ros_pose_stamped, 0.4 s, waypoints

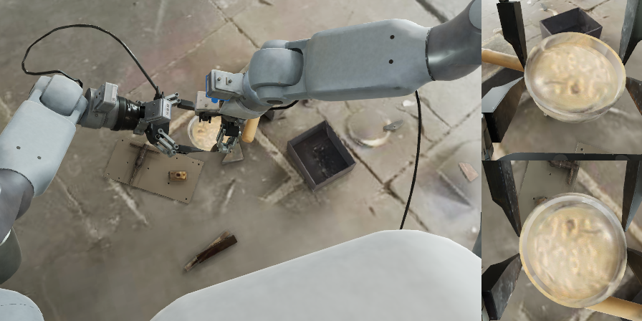R 466 -37 181, 12 38 -92, 95 -31 0, 90. L 473 -16 186, -27 -82 -50, -95 32 0, 88. Camera 94 21 1195, 28 -9 -96, -31 -95 0
right_pose: {position: {x: 0.4664, y: -0.0371, z: 0.1810}, orientation: {x: -0.792, y: -0.575, z: -0.164, w: 0.120}}
right_gripper: {position: 0.0898}
left_pose: {position: {x: 0.4730, y: -0.0158, z: 0.1856}, orientation: {x: 0.506, y: -0.704, z: 0.293, w: 0.404}}
left_gripper: {position: 0.0876}

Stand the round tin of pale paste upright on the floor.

right_pose: {position: {x: 0.4665, y: -0.0362, z: 0.1818}, orientation: {x: -0.792, y: -0.576, z: -0.165, w: 0.122}}
right_gripper: {position: 0.1014}
left_pose: {position: {x: 0.4735, y: -0.0153, z: 0.1846}, orientation: {x: 0.507, y: -0.703, z: 0.294, w: 0.403}}
left_gripper: {position: 0.0472}
